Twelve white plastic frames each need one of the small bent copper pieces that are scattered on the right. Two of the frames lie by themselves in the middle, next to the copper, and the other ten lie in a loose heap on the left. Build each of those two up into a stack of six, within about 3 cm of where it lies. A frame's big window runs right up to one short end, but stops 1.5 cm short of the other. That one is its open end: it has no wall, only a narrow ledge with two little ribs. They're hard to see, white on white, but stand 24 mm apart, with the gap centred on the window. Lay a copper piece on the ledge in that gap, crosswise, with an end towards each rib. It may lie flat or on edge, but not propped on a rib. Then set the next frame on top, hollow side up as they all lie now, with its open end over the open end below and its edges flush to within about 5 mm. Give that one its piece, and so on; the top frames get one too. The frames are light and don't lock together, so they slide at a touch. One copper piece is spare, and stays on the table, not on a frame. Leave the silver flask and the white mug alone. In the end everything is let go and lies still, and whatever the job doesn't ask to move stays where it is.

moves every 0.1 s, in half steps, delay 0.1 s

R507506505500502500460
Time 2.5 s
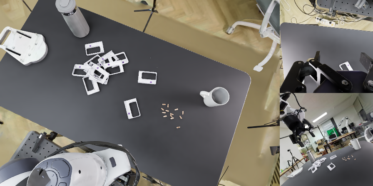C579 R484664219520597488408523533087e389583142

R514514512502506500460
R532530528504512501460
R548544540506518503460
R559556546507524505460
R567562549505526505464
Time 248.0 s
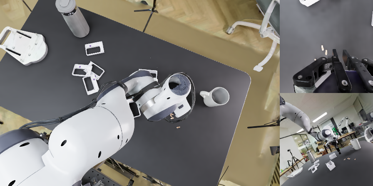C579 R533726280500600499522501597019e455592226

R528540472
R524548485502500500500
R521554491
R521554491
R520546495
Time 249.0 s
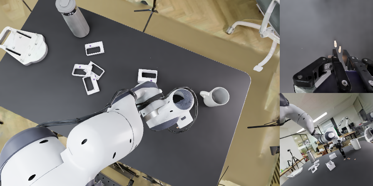C579 R536736273501600499525501597019e459595227

R514532510
R514528512
R516524512
R516518512
R516516512
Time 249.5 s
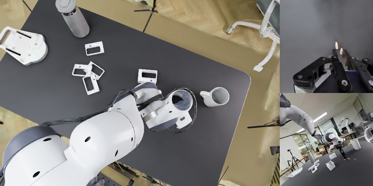C579 R536738272501600499525501597019e460597227

R516516514
R516516514
R514514510
R511512507
R507508505
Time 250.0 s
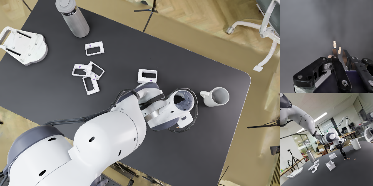C579 R538740273500600500523500597019e461598228

R503502504
hold
R496496501
R496496499
R495496497
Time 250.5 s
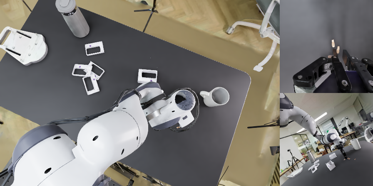C579 R539741274500600500523500597019e462599228

R495496497
R495496497
R495496497
R495496497
R495496497
R495496497
R495496497
R495496497
R495496497
R496496499
R498496498
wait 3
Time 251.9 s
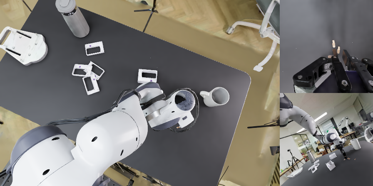C579 R538740274500600500523500597019e462599228

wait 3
R502502500
R502504500
R502504500
R502506500
R502506500
R502508500
R502508500
R502510500
R502510500
R504510501
R504510501
R504512501
R504512501
R504512501
R505512503
R506512503
R506512503
R506510503
R507508505
R509504507
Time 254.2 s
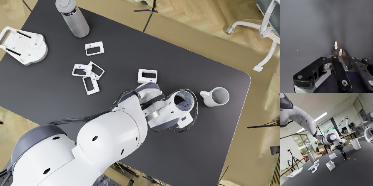C579 R537742273499600500523500597019e462599228

R509502507
R507502505
R502502502
hold
hold
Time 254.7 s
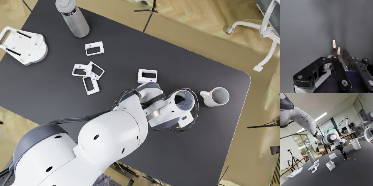C579 R538742274500600500523500597019e463600228

hold
hold
R498502500500498500480
R498502498500498500480
R498502498500498500483
R498502498500498502493
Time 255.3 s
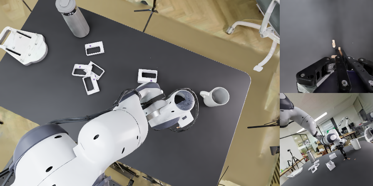C579 R539742274501600500523500597004e463600228

R498502498500498502495
R498502498500498502495
R498502498500498502495
hold
hold
hold
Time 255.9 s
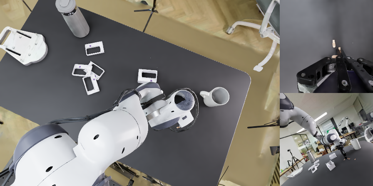C579 R539742274501600500522500598004e463600228

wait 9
R498494498
R498486498
R498468498498492502495
R498448498498482502495
R496424499498468502495
R496404501500456500495
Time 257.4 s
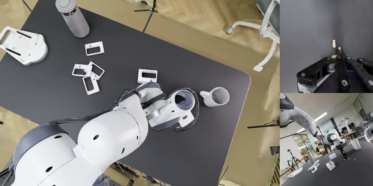C579 R538740275500600500515500599004e462598228

R487396510500450500495
R476398517500448500495
R462418529498446500495
R451436539498446500495
R445456544498446500495
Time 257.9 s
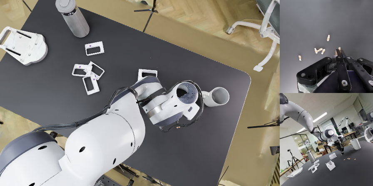C579 R536728281500600501483499599004e459593225

R444468546496446499495
R446474546496446499495
R448474548496446499495
R451474551498446498495
R455472553497444496495
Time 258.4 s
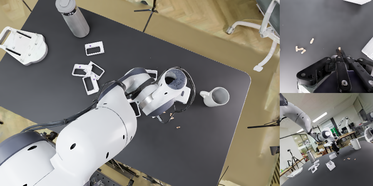C579 R526727291499600502451498587004e457593225

R457472554495444497495
R459472556495446497495
R460474558495446497495
R462478558497446496495
R462482560497444496495
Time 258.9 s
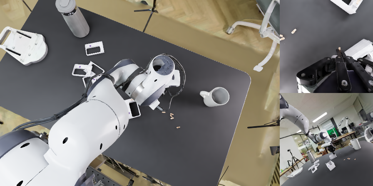C579 R516725303498600502425497566004e455593227

R464486559495444495495
R466488561495446495495
R466490563495446495495
R467490565495446495495
R468490561497448494495
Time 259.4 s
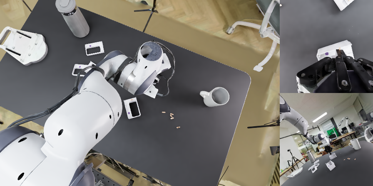C579 R507725314498600502407497537004e454595230

R480490547497460496495
R485492540497466496495
R492492533495470495495
R494494531495474495495
R497492525495480495495
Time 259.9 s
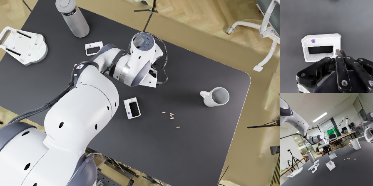C579 R502726321497600502401497516004e454597233

R500498518497488494495
R506502511497492494495
R509500507497494494495
R509500507497496494495
R509498509497498494495
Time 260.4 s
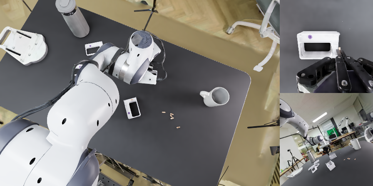C579 R501728322497600501401497511004e455599234

R511498509499498492495
R511496509499498492495
R511496509499498492495
R512494511499498492495
R512494511499498492495
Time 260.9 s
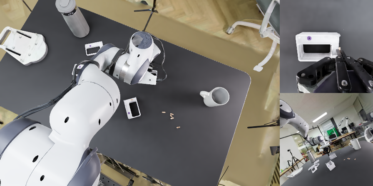C579 R501730322496600500401496511004e455600235

R512494511499498492495
R512492511501498492495
R512490511501498492495
R512488511501498492495
R512488511501498492495
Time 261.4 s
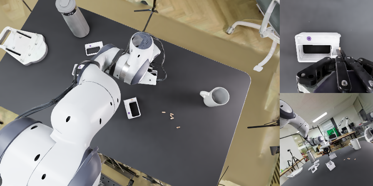C579 R501731322496600500401496511004e456601235

R512486511501498492495
R509488509499500494495
R505490505
R504494501
R504498497
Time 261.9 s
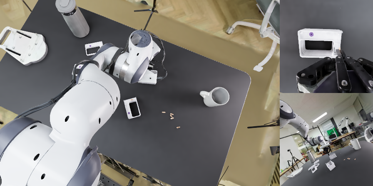C579 R502730324499600501400499509004e455601235

R501498494
R501500494
R499500496
R497498496
R497498496
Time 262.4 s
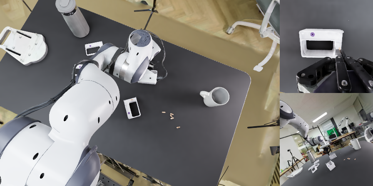C579 R502730324500600500401500510004e455601235

R497498496
hold
R498498498500500500514
R500498500500500500508
R500498500500500500508
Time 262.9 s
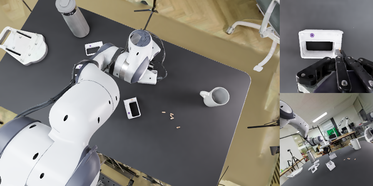C579 R502730323499600500401499510014e455601235

hold
hold
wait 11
R498492500
R498484500
R490468501500508500530
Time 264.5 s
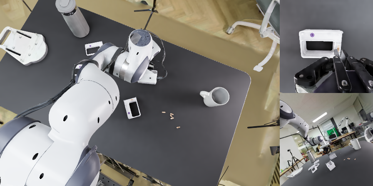C579 R502729323500600500401500510013e454600235

R482456502500516498530
R456460506498530498527
R432470507495540497518
R412484506495548497510
R402496505495550497500
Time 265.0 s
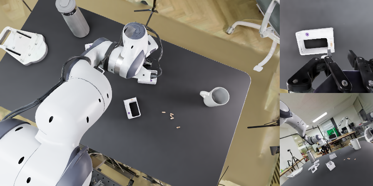C579 R495722326502600498404502528043e449597235

R401502501495552497500
R407502499495554497500
R409502498497554496500
R411500500497554496500
R409500500497554496500
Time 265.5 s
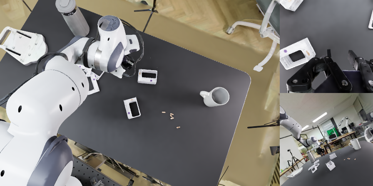C579 R478722328504600494418507557043e440594238

R409500500497554496500
R407500503497556494500
R407502503497556494500
R407502503499556494500
R407504503499554496500
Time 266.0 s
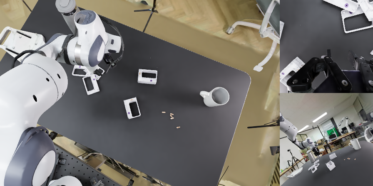C579 R463722331507599491440512579043e432593239

R407504503499554496500
R409502502499554496500
R410502504499554494500
R410502506499554494500
R410504508499554494500
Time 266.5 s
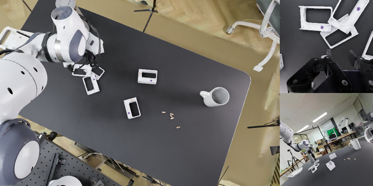C579 R444722332510599487473515595043e423593241

R419506511499550494500
R437508511499540496500
R449516511498534498500
R459524512498530500500
R465530511498526500500
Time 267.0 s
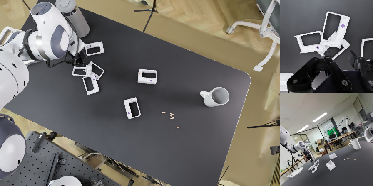C579 R432721333512598485498515599043e417594241

R469532512500522500500
R473530512498518500500
R479526511498512502500
R483528510498512502500
R485530510498512502500
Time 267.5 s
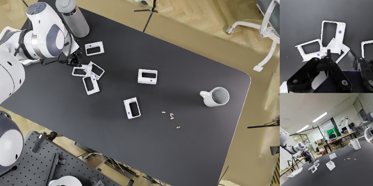C579 R428722334513598484509515598043e414595243

R485534510498514502500
R483536510498512502500
R485532510498510502500
R487526510501506504500
R491522509
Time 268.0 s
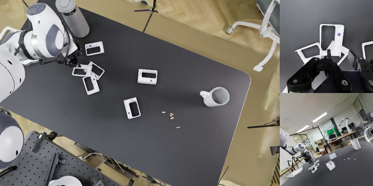C579 R427725334513598483515515598043e414597244

R493518509
R493518509
R491518509
R493518509
R495514509
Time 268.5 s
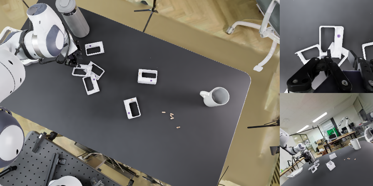C579 R426726334512598482516516597043e413597244

R499510506
R501504506
hold
hold
hold
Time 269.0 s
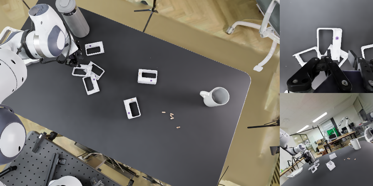C579 R426728335511598483516515598043e413599245

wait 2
R499498496
R499498496
R499498496
R499498496
R499498496
R499498496
R499498496
R499498496
R499498496
R499498496
R501514494
R503528492
R503528492
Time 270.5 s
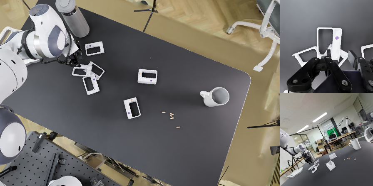C579 R426728335511598483515515598043e413599246

R503534494
R504536497
R502532502
R503532504
R503530504
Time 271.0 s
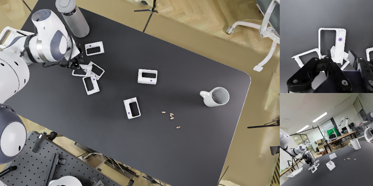C579 R426732333511598483515515598043e413599246

R503524506
R503524506
R503524506
R505524505
R505524505
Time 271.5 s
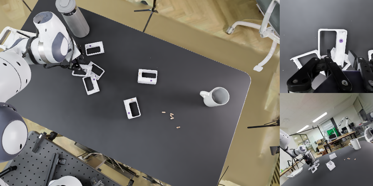C579 R426735333511598483515515598043e413601247

R505522505
R503522506
R503520506
R501518506
R501516506
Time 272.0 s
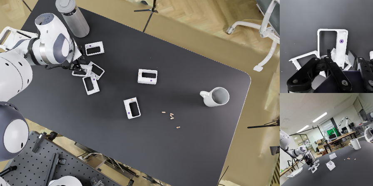C579 R427736332511598483515515598043e413601247

R501514506
R501514506
R501512506
R501510506
R499504508
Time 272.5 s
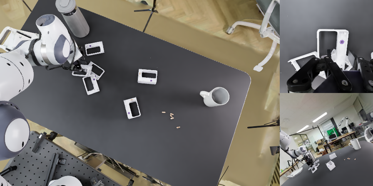C579 R427738332511598483515515598043e413602248

R499500508
R499498506
hold
hold
hold
